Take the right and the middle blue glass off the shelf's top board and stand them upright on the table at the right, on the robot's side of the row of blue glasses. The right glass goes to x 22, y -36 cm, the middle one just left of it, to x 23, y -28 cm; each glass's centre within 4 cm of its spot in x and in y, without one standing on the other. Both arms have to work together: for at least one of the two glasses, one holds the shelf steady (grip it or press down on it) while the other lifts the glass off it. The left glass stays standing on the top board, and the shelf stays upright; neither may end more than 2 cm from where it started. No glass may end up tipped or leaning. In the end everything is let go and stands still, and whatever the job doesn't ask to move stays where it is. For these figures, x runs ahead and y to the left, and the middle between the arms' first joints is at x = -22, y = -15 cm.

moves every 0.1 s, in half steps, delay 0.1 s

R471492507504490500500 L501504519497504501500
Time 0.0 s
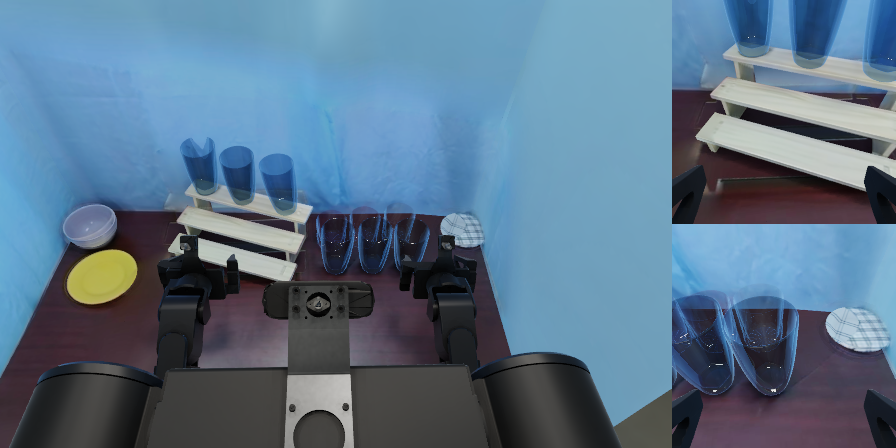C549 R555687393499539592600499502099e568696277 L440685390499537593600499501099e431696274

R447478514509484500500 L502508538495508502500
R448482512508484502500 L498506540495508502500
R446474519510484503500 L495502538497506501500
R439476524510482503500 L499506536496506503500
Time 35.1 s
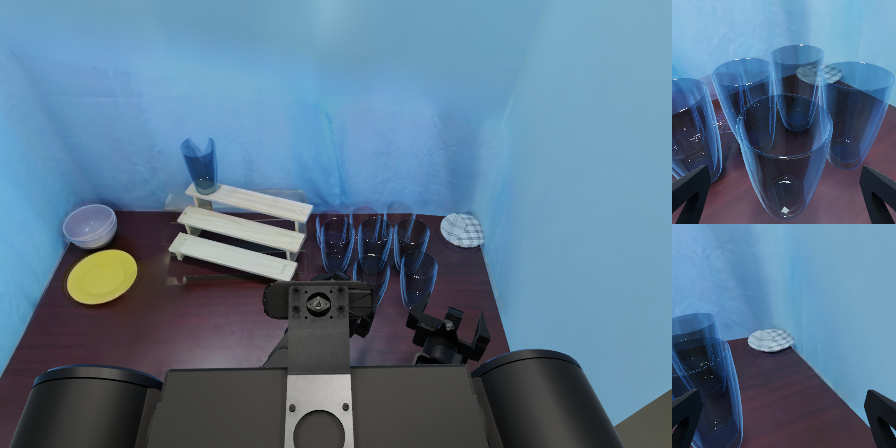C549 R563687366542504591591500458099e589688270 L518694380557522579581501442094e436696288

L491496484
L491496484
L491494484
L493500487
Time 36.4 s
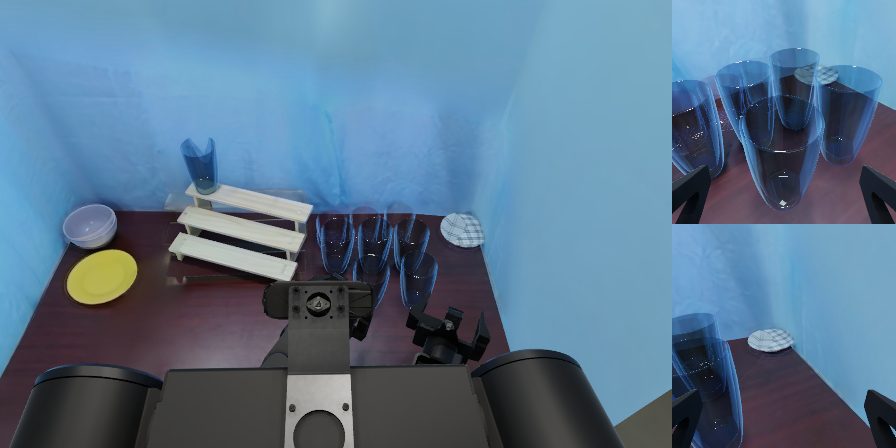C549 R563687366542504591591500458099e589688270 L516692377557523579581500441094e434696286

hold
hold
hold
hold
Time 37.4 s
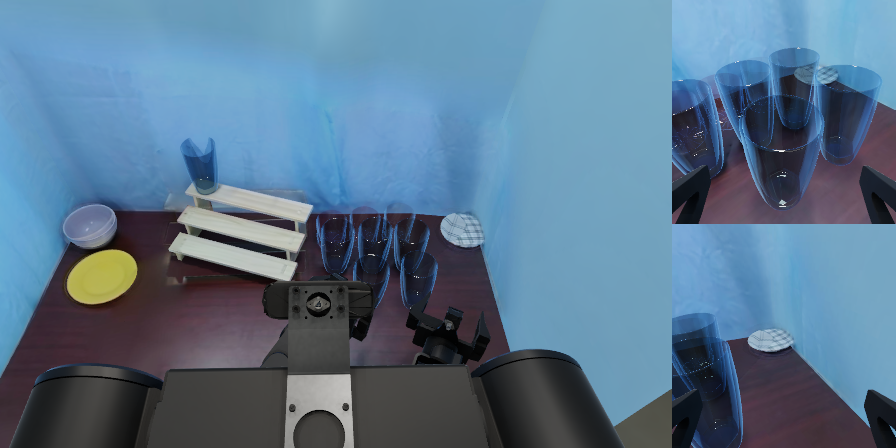C549 R563687366542504591591500458099e589688270 L516692377557523579581500442094e434696286

done
